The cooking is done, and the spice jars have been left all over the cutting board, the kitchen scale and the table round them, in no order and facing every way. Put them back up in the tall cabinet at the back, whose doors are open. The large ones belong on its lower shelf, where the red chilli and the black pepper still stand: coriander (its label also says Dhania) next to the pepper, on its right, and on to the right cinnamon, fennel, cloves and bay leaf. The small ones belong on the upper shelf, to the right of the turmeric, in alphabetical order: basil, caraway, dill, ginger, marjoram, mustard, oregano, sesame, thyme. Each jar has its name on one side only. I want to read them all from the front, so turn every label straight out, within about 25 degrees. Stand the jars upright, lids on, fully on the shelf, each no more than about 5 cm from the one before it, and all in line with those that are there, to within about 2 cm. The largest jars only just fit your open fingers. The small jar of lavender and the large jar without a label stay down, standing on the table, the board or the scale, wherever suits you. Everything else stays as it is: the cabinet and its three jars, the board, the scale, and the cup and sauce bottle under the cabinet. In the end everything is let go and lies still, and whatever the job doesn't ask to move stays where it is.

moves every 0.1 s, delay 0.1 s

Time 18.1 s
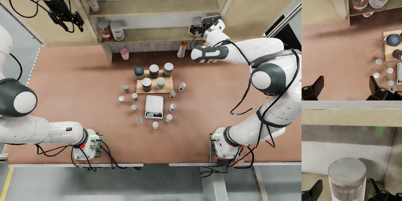C569 R587672462481535592598500521084e626605315 L397633404503600502599497484085e378594290

R495511413478492495500
R489515405474489493500
R486521397473487491500
R486526394474486490500
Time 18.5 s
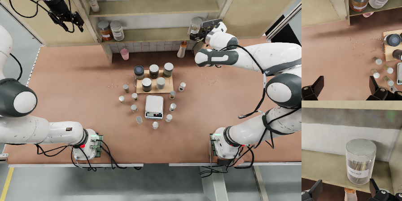C569 R582675443475553581596501529084e629598299 L397633404503600502599497484085e378594290

R485532394475486489481
R483535396476486489481
R482537399477487488481
R483538403478487487495
